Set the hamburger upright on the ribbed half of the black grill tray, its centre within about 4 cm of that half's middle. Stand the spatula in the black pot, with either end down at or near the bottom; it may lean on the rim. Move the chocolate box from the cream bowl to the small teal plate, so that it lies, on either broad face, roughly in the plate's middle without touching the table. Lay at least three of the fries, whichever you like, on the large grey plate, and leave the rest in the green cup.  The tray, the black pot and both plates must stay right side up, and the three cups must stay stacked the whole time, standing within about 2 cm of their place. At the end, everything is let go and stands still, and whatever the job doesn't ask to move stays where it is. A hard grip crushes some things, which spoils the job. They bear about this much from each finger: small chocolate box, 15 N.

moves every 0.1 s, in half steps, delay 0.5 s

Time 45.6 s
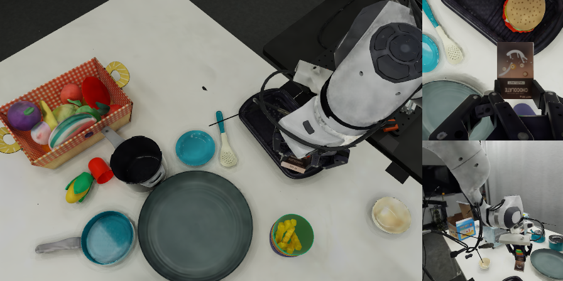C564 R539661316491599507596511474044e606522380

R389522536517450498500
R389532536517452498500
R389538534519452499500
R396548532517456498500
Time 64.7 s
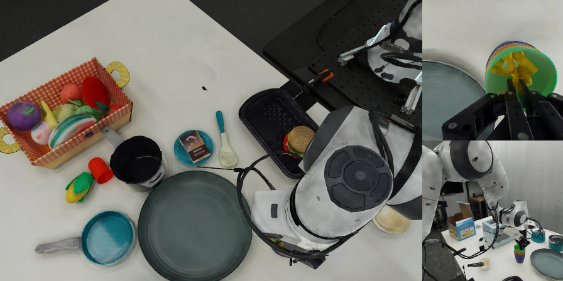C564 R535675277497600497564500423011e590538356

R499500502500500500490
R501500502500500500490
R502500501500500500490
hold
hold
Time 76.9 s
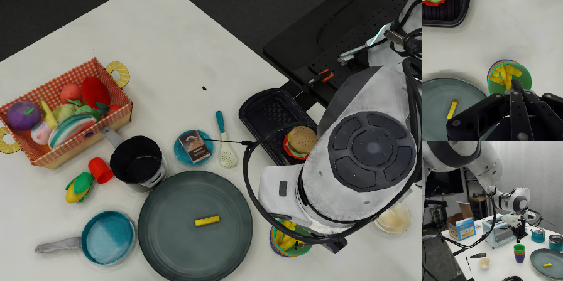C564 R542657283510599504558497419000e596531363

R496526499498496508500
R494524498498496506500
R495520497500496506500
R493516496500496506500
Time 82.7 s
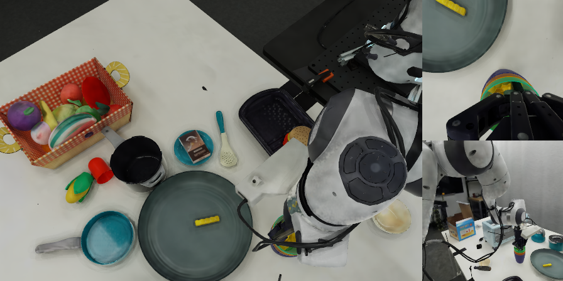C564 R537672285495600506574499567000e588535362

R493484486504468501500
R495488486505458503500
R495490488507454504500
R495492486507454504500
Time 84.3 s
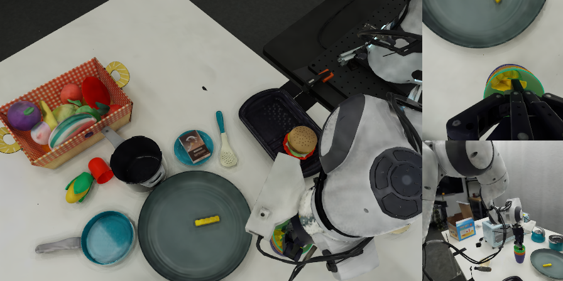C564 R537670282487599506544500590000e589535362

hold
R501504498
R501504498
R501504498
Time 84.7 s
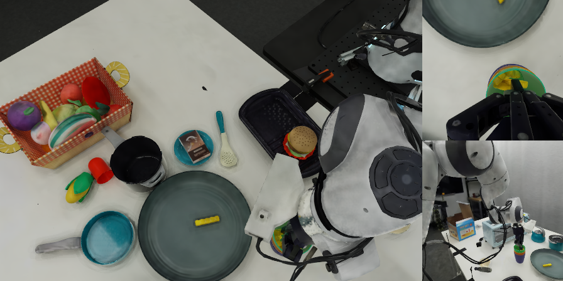C564 R536669281488599506543500590000e588535362

hold
hold
hold
hold
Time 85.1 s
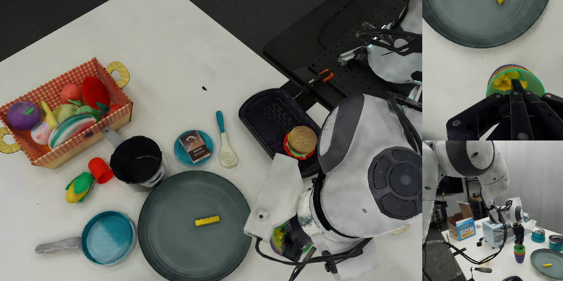C564 R536670281488599506543500590000e588535362

hold
R500500500499506498500
R498502501499510496500
R494504500496518493500
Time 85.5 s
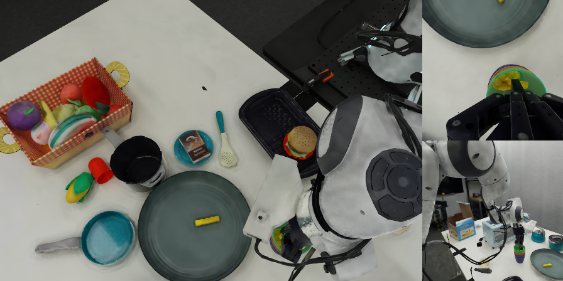C564 R536670281488599506543499590000e588536362

R492506500494524490500
R492506500494524490500
R494506498494522490500
R499504496496516493500
R503502495497510495500
R505506495499506498500
R507508498499506498500
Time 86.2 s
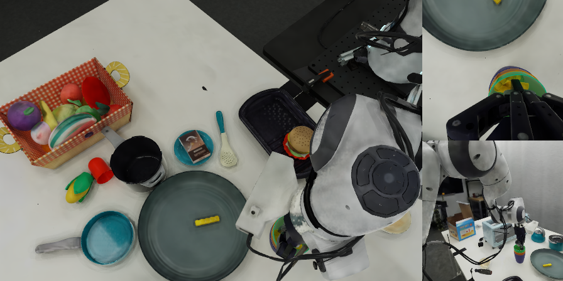C564 R535670282492600505550500587000e587536362

R505512497499506498500
R505514497
R503510497
R501506496
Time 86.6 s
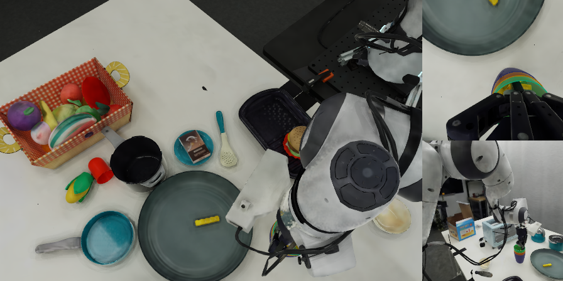C564 R534671282494600504553500585000e585537363

R501504496
R501502496
R503500497498510501500
R506500500498516501500
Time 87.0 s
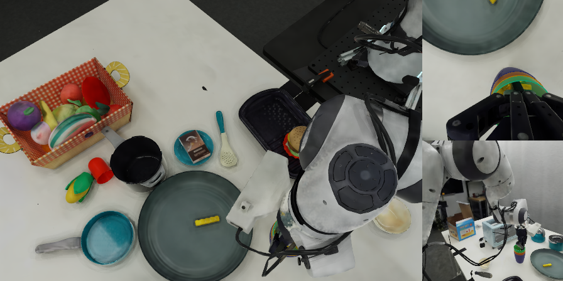C564 R534672282495600505554499584000e585537362

R512498503498524501500
R515498506498532499500
R520496510500536500500
R524496513499538502500
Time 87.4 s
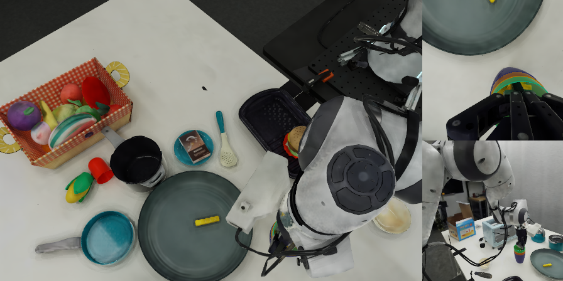C564 R534673282495600505555499583000e585538362

R526496517501538502500
R527494522501538502500
R523492523501532502500
R518488524501524502500
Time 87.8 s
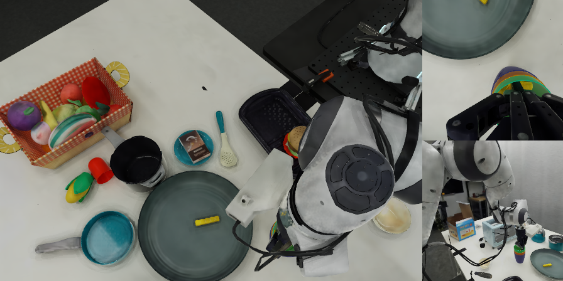C564 R535673282497600504566499575000e585538362

R515486521501516502500
R513486520501508502500
R512480518501506504500
R512472518
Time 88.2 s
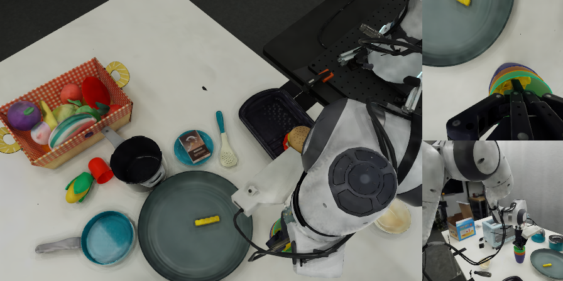C564 R537674282498600505579498562000e585537361

R508470515501516502523
R507472512501528502523
R506478510501536502520
R504482507502542501511
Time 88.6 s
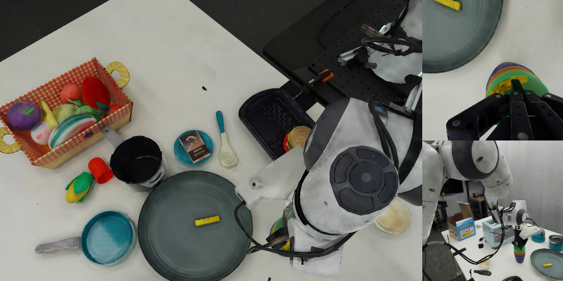C564 R538674282498600505582498557000e586537361

R504486507502536501500
R504486507502528501500
R502486507502518501500
R504488507504510501500
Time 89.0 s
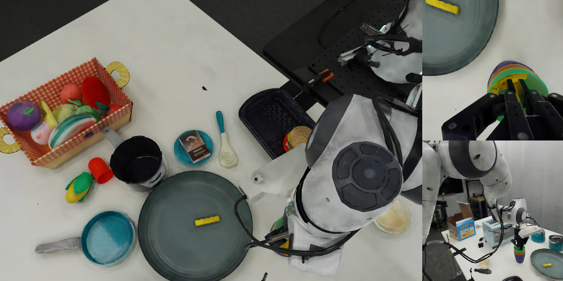C564 R537671282498600504588499548021e587536362

R504488507504506501500
R504488507
R504488507
R504488507
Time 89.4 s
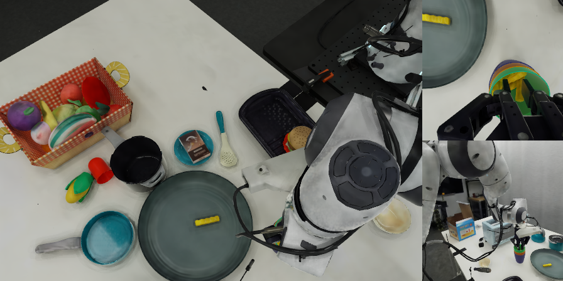C564 R537671282500600504594499534023e588536362

R505490505
R503494505
R503498505
R501502504
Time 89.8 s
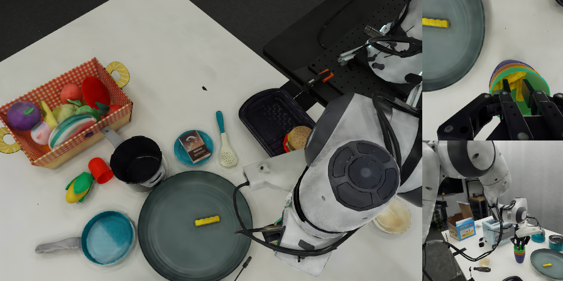C564 R538671282500600505595499532023e588536361

R503504505
R503504505
R503504503
hold
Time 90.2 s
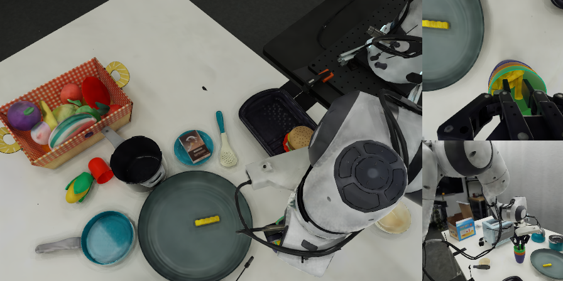C564 R538669282499600506595499531023e589535361

hold
hold
hold
R499500498498492501477
R497500497498484501477
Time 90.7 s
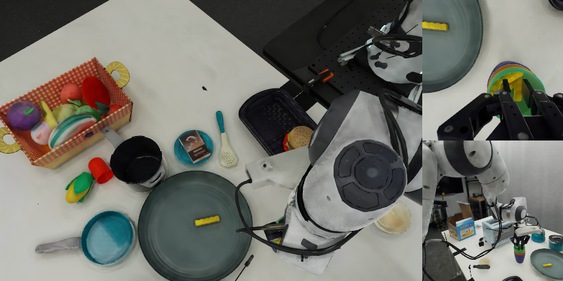C564 R538669283499600506595499531023e589535362

R495500497498468499479
R493500494498454499490
R491502494498446499500
R489502493496442499500
R485502494496440499500
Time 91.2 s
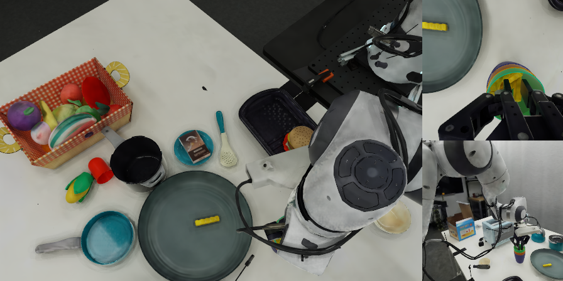C564 R538669283499600506594499533010e589535362

R483504493498440501500
R483506493498440501500
R484508491498440501500
R484510491498438501500
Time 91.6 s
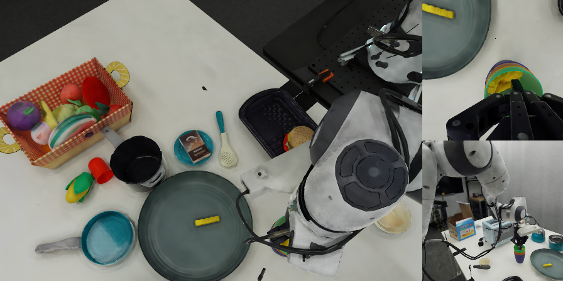C564 R539669282499600505585498553000e589535362

R482510491498438501500
R482512491498438501500
R482514489498438499500
R481514487496438499500
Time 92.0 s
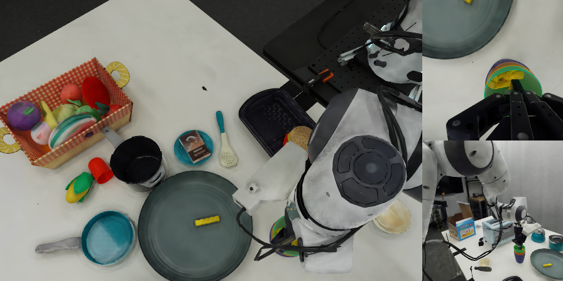C564 R538669282499600504567498574000e588535363

R481514487496440499500
R479514486496440499500
R477514484496440501500
R478514482496440501500
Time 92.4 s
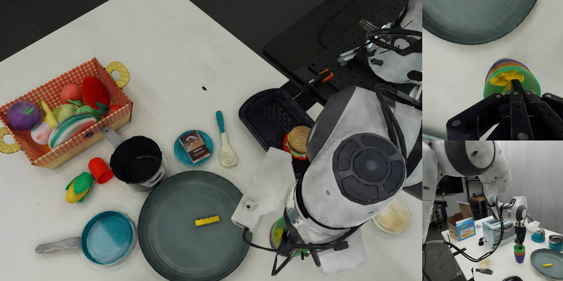C564 R537668282499600503543498590000e587535364

R479512480496442501500
R479512480498452499500
R479510480498462501500
R478510482498476501500
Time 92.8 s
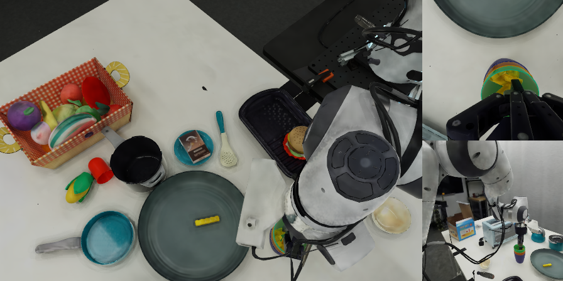C564 R537669282499600502517498599000e586535365

R480510482498484501500
R480514482498490499500
R480518482498492499500
R480522482498492499500
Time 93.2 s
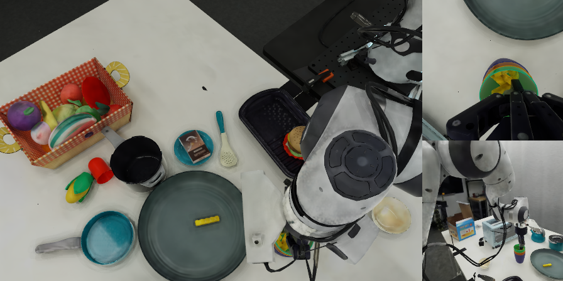C564 R537669282499600501493499600000e584536366

R479524484498494501500
R479520484498494501500
R480516482498494501500
R477512484498494501500
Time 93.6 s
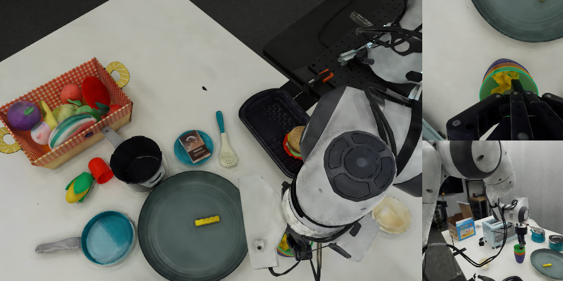C564 R537670282499600501489499599000e584536366

R478510482498496501500
R478510482498496501500
R479510484498496501500
R483510487498502501500
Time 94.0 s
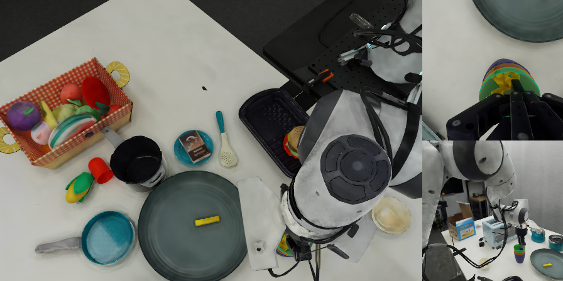C564 R537671282500600502489498599000e583537365

R490508491498510501500
R497504497498526499500
R501502502500538500500
R504498507500546500500
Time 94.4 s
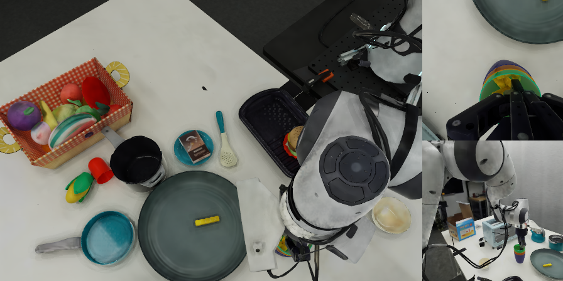C564 R536671281499600501488498599000e582538365

R506496510500550500500
R506496510500552500500
R509494513500554500500
R513494512500556500500
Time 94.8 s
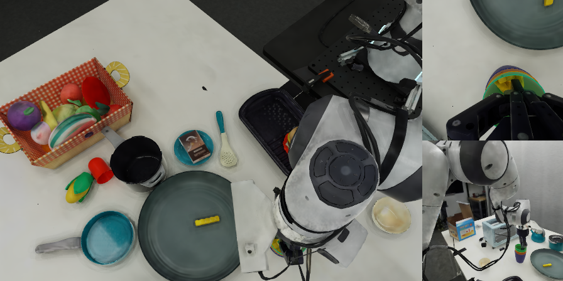C564 R534673280499600501496499600000e580539365

R517492513500556500500
R521492514500556500500
R523490516500556500500
R522488518500556500500
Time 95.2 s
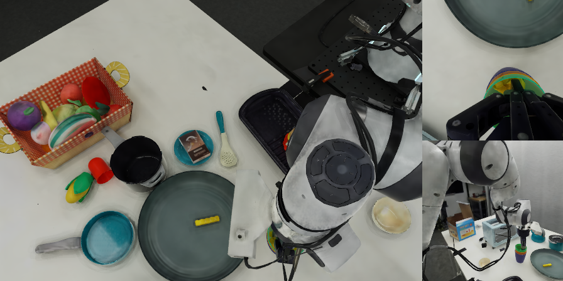C564 R533673281499600501519499598000e580539364

R521484520500556500500
R523482521500554500500
R523482521499552502500
R523482521499542502500
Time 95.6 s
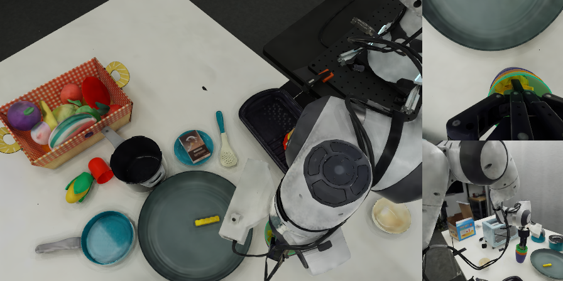C564 R533674281500600501544499590000e581539363

R521482520499534502500
R520480520500524500500
R518480517500516500500
R516482517500504500500
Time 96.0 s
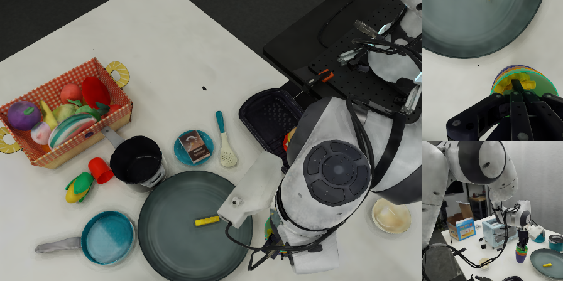C564 R534675281500600501565499576000e582539362

R515482514500494500500
R513482514500478500500
R511482511500464500500
R510482509500456500500
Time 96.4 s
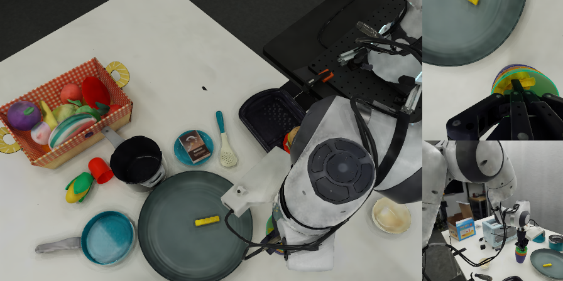C564 R534675282500600501573499569000e583538362

R508482508500454500500
R506482508500462500500
R504484509502472501500
R503484511502482501500
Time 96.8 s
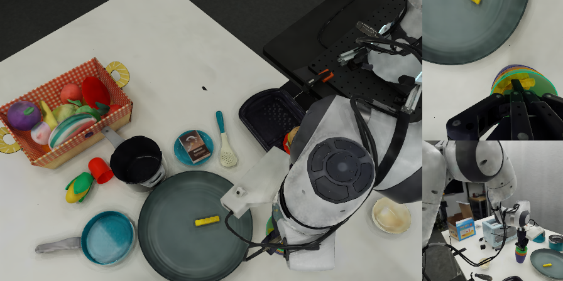C564 R534675282500600501567499575000e583538362

R503486511502490501500
R505486512502494501500
R505486512
R505480512
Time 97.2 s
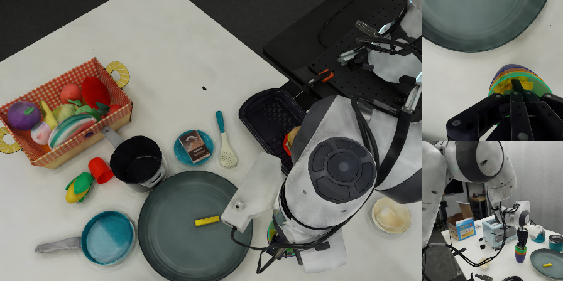C564 R534674281500600500550500586000e583538363

R505474512
R506472510506500508523
R508472508509500513523
R512478508511502513521
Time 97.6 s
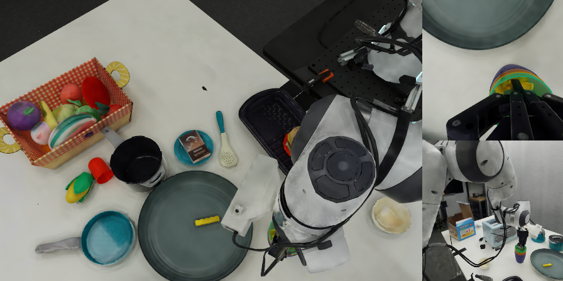C564 R534674281500600500547500588000e583538363

R515484506509504513511
R512490509508504510500
R507492512506504508500
R506494516505506505500
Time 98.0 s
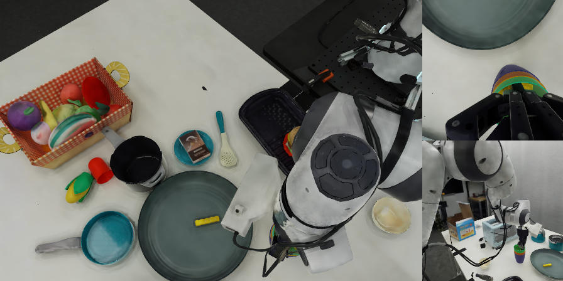C564 R534672281498600501545501589012e584537363

R506494516503506503500
R506494516503506503500
R507492512
R508494508
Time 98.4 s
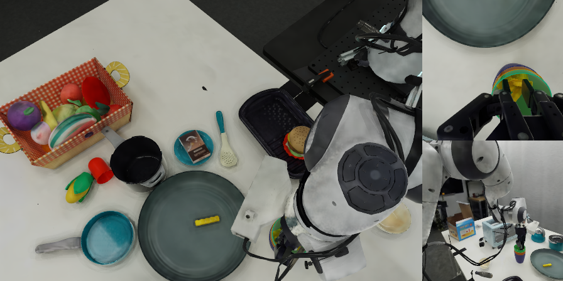C564 R535671280493600503544500590023e586537363

R507496506
R503498503
hold
hold
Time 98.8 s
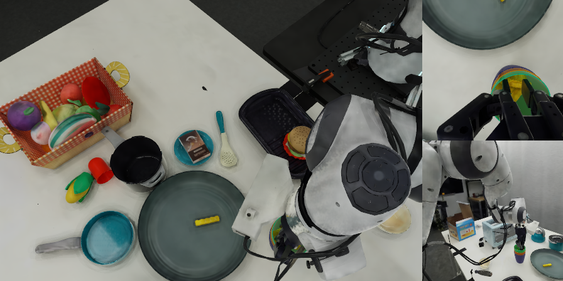C564 R535670281492600504546500589023e587536362

hold
hold
R499502498
hold
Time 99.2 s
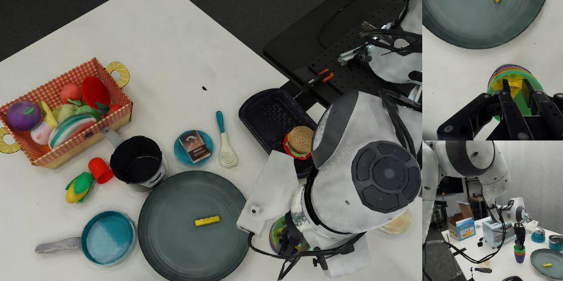C564 R536669282491600505547500588023e588535363

hold
R499502498
hold
R501502496498506499500
R501500496498514499500
R502496494496530499500
R504492493494542498500
R507488489494550498500
R508484488492554498500
R508482486492556498500
R508480486492556498500
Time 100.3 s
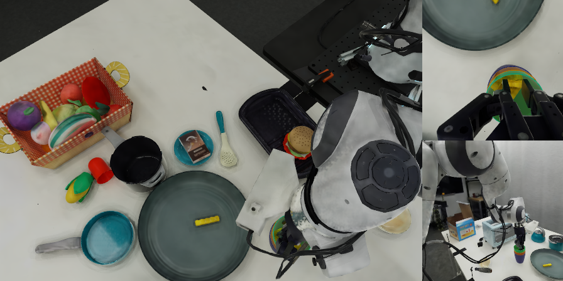C564 R536669282491600505552500586023e588535363

R506482487492558498500
R506484487492558498500
R505486489492558498500
R505486489492556498500
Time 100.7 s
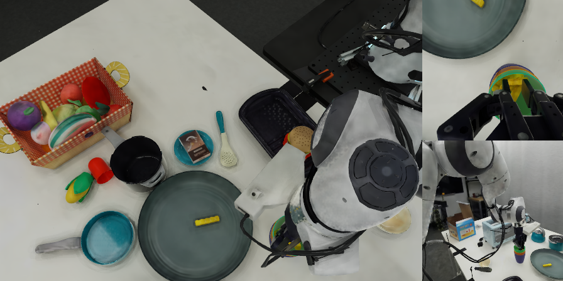C564 R536669282493600504571502570023e589535363

R503488488492556498500
R504488486492556500500
R504488486492558500500
R504490486490558499500
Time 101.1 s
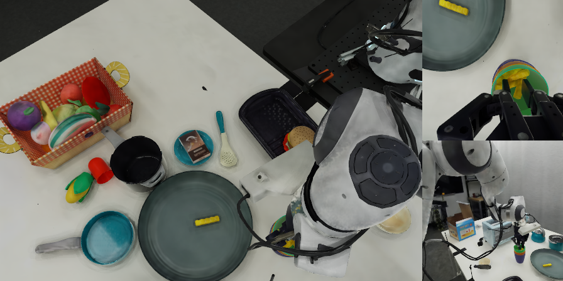C564 R536667281494600503588504547023e590534362

R502490486490558499500
R502490486490556499500
R501492488490556499500
R502492486490556499500
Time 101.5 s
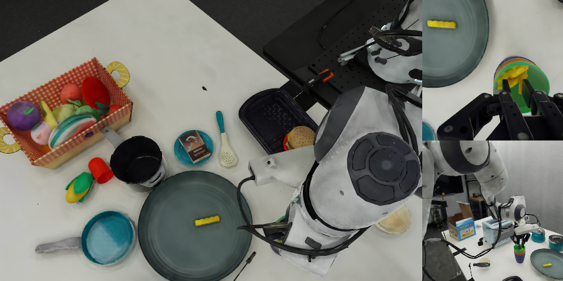C564 R536667281495600503598505521023e591534362

R501492488490558499500
R503492488490558499500
R503492488489558501500
R503494488489556501500
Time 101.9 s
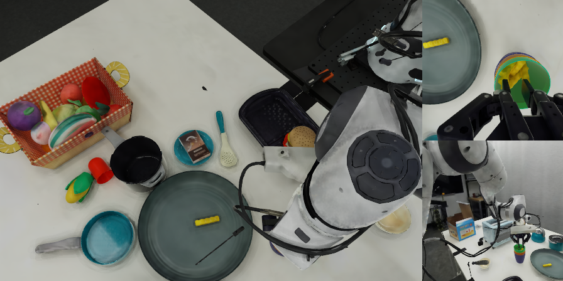C564 R536666280495600501600505493023e592534362

R505494491490556499500
R506494493490556499500
R505494495490552499500
R505494495490550499500
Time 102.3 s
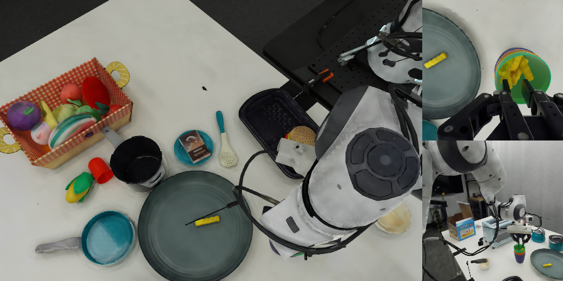C564 R536665279495600500594504465023e593534361

R507496496490548499500
R507496498490546499500
R507496498492538500500
R509496498494532500500
